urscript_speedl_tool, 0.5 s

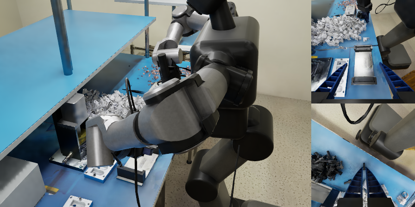R 103 739 1076, 23 97 -6, 23 -11 -97, 8. L -70 643 732, 27 67 69, 93 0 -37, 102. Camera 755, 0 54 84, 100 0 0

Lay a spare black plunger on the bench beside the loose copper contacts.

speedl(in_tool([-0.001, -0.001, -0.040, 0.00, 0.00, 0.00]), a=5) # right
rq_move(252) # right
speedl(in_tool([0.000, 0.000, 0.000, 0.00, 0.00, 0.00]), a=5) # left
rq_move(0) # left
